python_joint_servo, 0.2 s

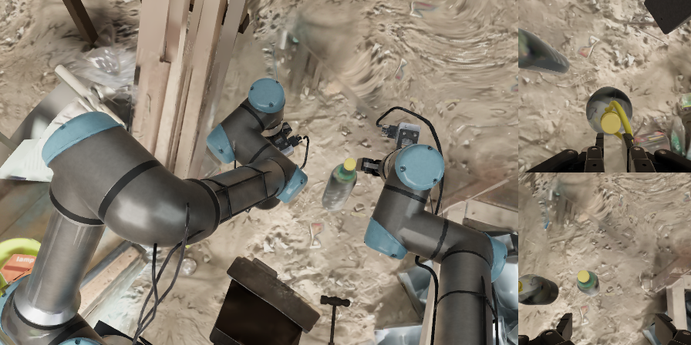R joints 94 -69 104 -143 -87 169, 638 -80 565, 30 7 -95, 26 -97 1, 87. L joints 73 -50 101 -141 -90 286, 634 213 374, 0 -1 -100, -84 54 0, 23. Camera 156 -6 1675, 30 15 -94, 45 -89 0
right.servo_j([1.633, -1.203, 1.820, -2.494, -1.510, 2.956])
right.gripper.move(0.087)
left.servo_j([1.276, -0.876, 1.755, -2.455, -1.574, 4.990])
left.gripper.move(0.023)

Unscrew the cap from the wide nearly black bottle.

right.gripper.move(0.088)
left.servo_j([1.277, -0.865, 1.744, -2.455, -1.573, 4.735])
left.gripper.move(0.003)
